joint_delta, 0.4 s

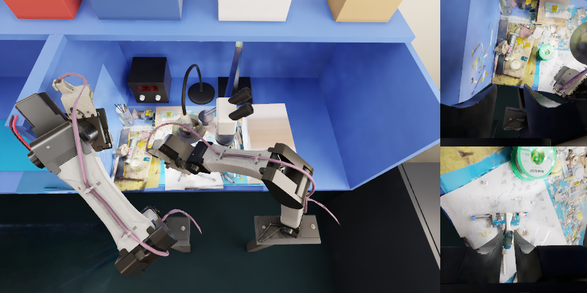R joints 64 106 74 -26 9 -11, 220 142 62, 37 40 -84, 91 -35 23, 15. L joints 41 62 86 -74 21 24, 201 342 296, 69 12 -71, 17 -99 0, 40. Camera -117 33 852, 46 -3 -89, -2 -100 2

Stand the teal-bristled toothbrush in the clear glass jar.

R547481367861533574485 L500500500500500500501
